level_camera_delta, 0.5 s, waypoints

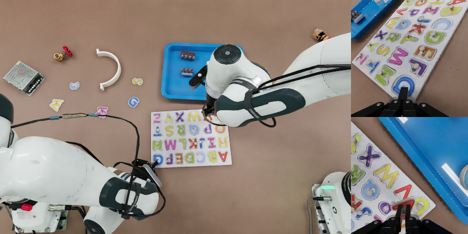R 113 966 391, -1 100 -3, 66 3 75, 8. L -107 1021 201, 37 70 62, 56 36 -75, 0. Camera 1043, -3 93 35, 100 3 0

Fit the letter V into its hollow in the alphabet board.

R493533499503495498492 L494514498499500503499
